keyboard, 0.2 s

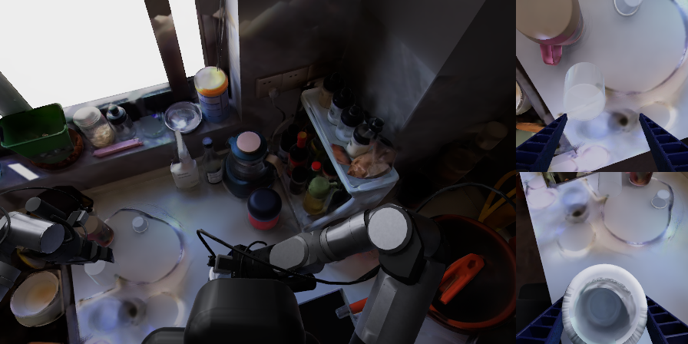R -82 996 203, -70 72 1, 4 2 100, 74. L -443 1025 249, 14 99 6, 99 -14 4, 90. Camera 1169, 2 88 47, 100 -2 0

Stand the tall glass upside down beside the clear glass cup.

R> d12 r30 w3 k5 e4 j4 x15 L> d29 r19 i1 l10
